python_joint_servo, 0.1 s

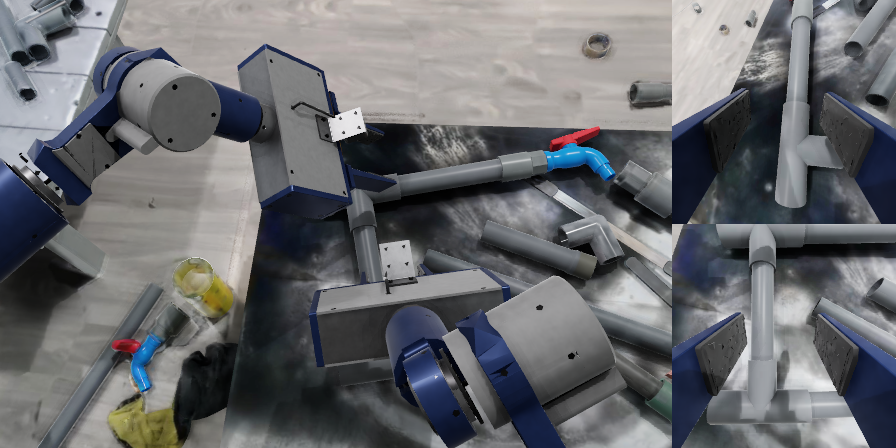R joints -67 130 68 -63 -34 74 22, 485 87 75, 49 11 -87, 22 -97 0, 53. L joints -139 -84 142 -56 -61 56 46, 627 119 82, 26 -56 -78, -95 -29 -11, 54. Camera 295 74 661, 39 13 -91, 11 -99 -9
right.servo_j([-1.164, 2.268, 1.180, -1.108, -0.602, 1.299, 0.378])
right.gripper.move(0.053)
left.servo_j([-2.429, -1.464, 2.481, -0.984, -1.066, 0.976, 0.798])
left.gripper.move(0.054)

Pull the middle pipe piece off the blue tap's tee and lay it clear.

right.servo_j([-1.097, 2.318, 1.213, -0.962, -0.644, 1.251, 0.438])
right.gripper.move(0.052)
left.servo_j([-2.487, -1.550, 2.452, -0.816, -1.112, 1.009, 0.923])
